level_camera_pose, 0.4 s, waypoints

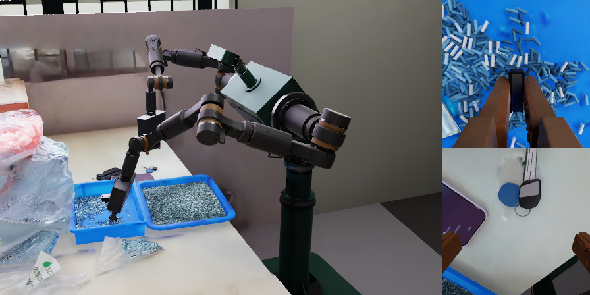R -285 736 2005, -1 100 0, 49 0 87, 72. L -363 808 1540, -34 94 6, 7 -4 100, 7. Base. Head 0 62. Camera 840, 0 34 94, 100 0 0
R429684751499600500549500587072 L409702635466594506507496600007 B500500500 E500500

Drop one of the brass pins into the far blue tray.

L409702635466594506507496600022
